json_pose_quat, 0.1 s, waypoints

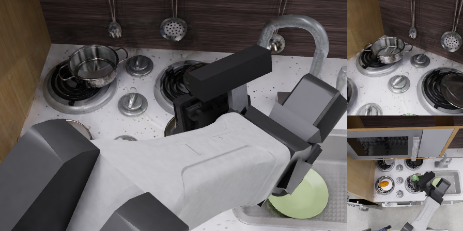R 363 -116 92, 73 57 -37, 59 -80 -6, 47. Camera -5 -118 607, 60 4 -80, 7 -100 0
{"arm": {"position": [0.363, -0.116, 0.092], "rotation": [0.199, -0.792, -0.243, -0.523], "gripper": 0.047}}

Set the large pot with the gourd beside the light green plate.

{"arm": {"position": [0.354, -0.126, 0.142], "rotation": [0.146, -0.849, -0.174, -0.477], "gripper": 0.022}}
